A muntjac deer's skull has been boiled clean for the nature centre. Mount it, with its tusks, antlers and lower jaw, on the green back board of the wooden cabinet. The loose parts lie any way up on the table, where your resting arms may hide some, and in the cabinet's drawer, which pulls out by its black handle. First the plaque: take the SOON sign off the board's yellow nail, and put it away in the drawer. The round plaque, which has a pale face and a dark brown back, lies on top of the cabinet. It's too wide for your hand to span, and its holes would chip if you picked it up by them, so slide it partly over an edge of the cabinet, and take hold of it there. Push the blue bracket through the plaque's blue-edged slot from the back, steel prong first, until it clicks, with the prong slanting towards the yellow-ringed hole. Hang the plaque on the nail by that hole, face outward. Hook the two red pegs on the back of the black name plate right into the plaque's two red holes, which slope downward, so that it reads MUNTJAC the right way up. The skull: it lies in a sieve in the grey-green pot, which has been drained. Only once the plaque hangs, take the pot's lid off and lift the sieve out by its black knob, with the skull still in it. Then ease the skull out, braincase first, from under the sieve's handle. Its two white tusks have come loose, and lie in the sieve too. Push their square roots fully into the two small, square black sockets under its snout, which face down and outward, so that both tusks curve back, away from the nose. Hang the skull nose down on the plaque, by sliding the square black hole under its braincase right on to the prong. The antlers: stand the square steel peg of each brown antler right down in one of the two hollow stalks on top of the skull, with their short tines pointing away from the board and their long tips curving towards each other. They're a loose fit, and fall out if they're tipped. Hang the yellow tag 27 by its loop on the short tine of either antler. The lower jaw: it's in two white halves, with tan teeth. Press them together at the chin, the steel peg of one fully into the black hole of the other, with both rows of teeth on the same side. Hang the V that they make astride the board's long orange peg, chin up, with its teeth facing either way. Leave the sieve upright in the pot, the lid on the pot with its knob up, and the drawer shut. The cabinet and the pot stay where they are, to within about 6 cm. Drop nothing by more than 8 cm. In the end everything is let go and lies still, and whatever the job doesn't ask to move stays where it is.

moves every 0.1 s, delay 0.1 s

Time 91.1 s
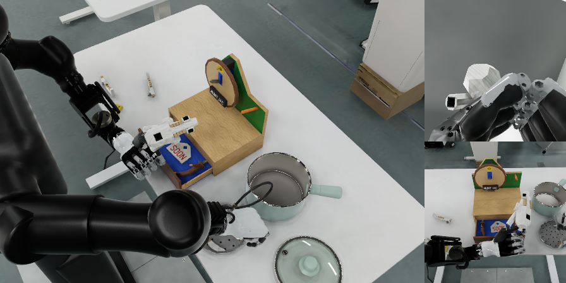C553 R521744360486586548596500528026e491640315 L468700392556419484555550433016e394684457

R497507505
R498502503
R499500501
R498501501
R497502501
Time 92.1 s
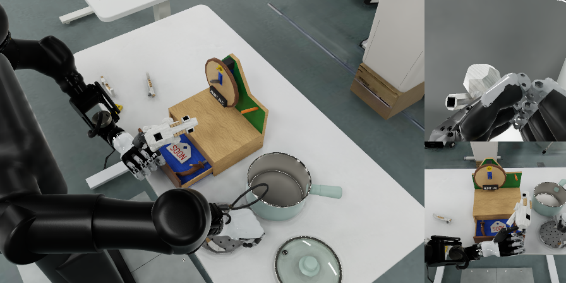C553 R519748361486586548596500528026e492643317 L468700392556419484555550433016e394684457

R497501501500499500492
R498501502500499500492
R499500502
hold
hold
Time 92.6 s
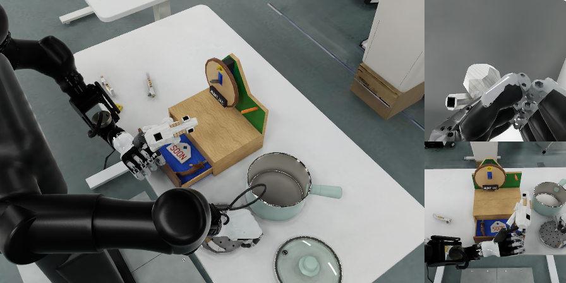C553 R518748361485586548596500529019e492643317 L468700392556419484555550433016e394684457

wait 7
R500502500
R500504500
R499503500
hold
R499501500500500500484
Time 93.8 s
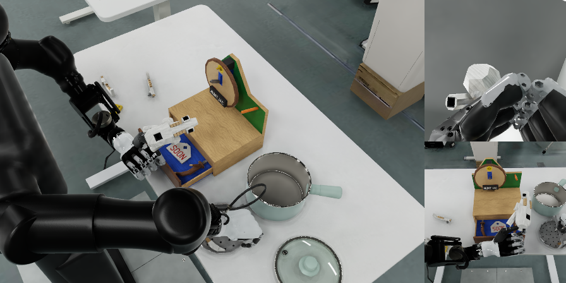C553 R518749361485587548596500529019e492644318 L468700392556419484555550433016e394684457

R499501500500500500484
R500501499500501500495
R500500499500501500495
R500500500500500500495
hold
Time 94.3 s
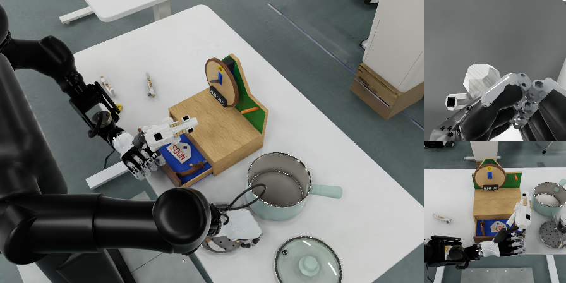C553 R518749361485587548596500529011e492643317 L468700392556419484555550433016e394684457

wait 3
R501492497
R501484495
R505474490
R508468486
R508460490505501501495
R506456496509500502495
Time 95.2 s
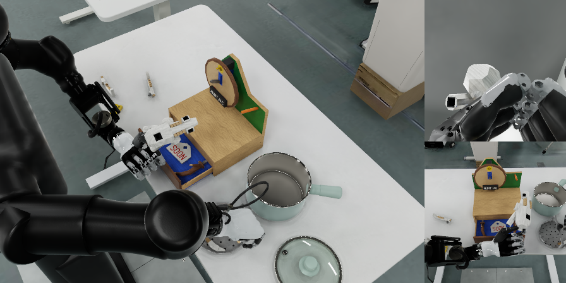C553 R518739357483586548595502530011e490635310 L468700392556419484555550433016e394684457

R505446504515500504495
R504438512521499507495
R505435516524499507495e470489443
R504438516523500507495e472498452
R500441515524500508495
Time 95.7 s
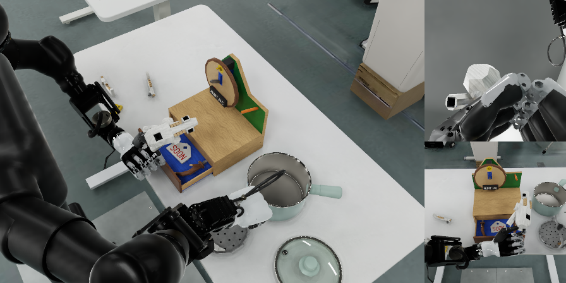C553 R517711364471564571593503536011e479624287 L468700392556419484555550433016e394684457

R499438518526498508495
R496442520526497507495
R492448521525498506495
R485458523524497506495
R481464524524496505495
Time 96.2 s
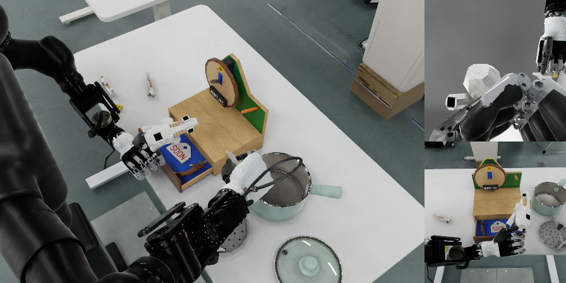C553 R513681376460521589591498542011e472626277 L468700392556419484555550433016e394684457

R476474525524496503495
R471481527523496502495
R460489534525494503495
R452493540529493502495
R452506536525493503495e526570525
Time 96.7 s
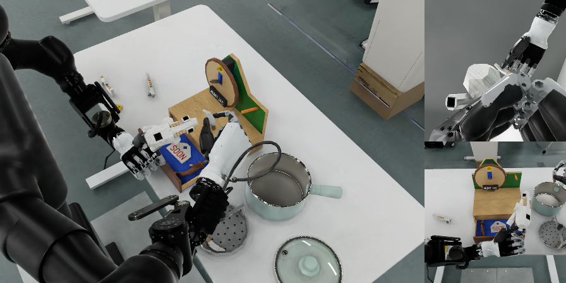C553 R499663391452474584587476543011e479632284 L468700392556419484555550433016e394684457

R461521527519495506495
R480535514510499507495
R491544506502500507495
R498525502500501503495
R499511500
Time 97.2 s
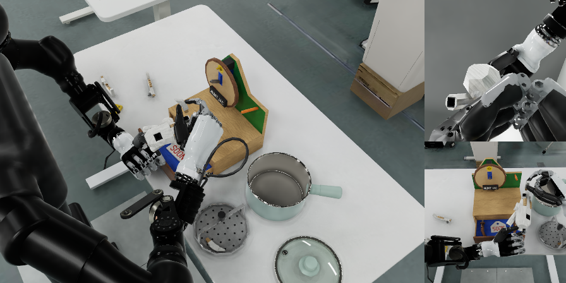C553 R486670401448453571585467541011e484660292 L468700392556419484555550433016e394684457

R500502500
hold
hold
R500501500499500501495
R501502500499501502495
R501502500499501503495
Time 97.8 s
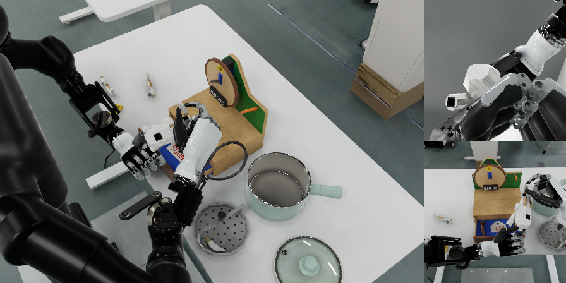C553 R486671402449453572586469541011e484662292 L468700392556419484555550433016e394684457

R501503500499501503495e493510493
R501503500499501502495e492512491
R500510498497501505495
R500505499498501504495
R500502499
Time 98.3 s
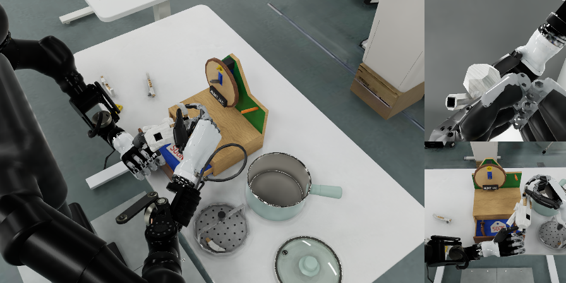C553 R486673402452452573588474540011e482665290 L468700392556419484555550433016e394684457

R501502499e492511494
R502503499e491514493
R500511499498501503495
R500505500
R499502500
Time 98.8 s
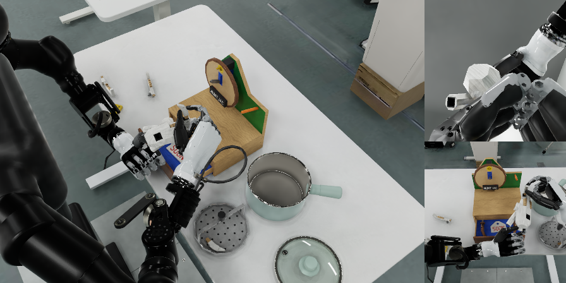C553 R487674402454452574589475539011e479669288 L468700392556419484555550433016e394684457

R500503500e491512495
R500503500e489515495
R499511499
R500506499
R500503500
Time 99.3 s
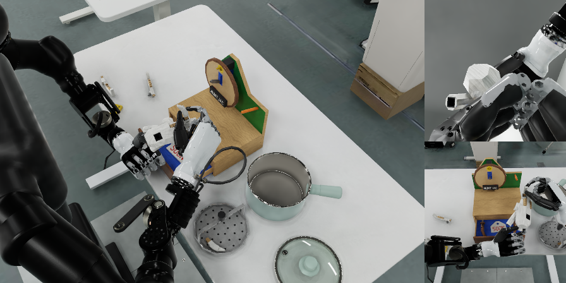C553 R487675402454452574589475539011e476673287 L468700392556419484555550433016e394684457

R500503500e490513496
R501503500e488515496
R499510499
R500506499
R501505500
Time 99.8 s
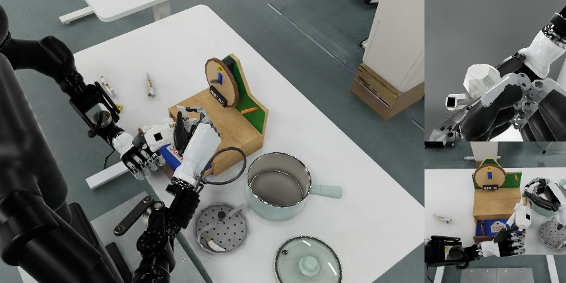C553 R486675402454452574589475539011e473677286 L468700392556419484555551433016e394684457

R501504500e490511498
R501504500e488513498
R500507499
R501506499
R501505500
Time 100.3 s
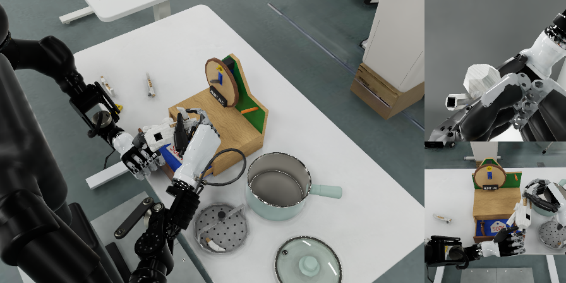C553 R486677402453451574588475539011e470680285 L468700392556419484555550433016e394684457

R501505500e492508499
R501504500e491510499
R500505499
R501505499
R501505500
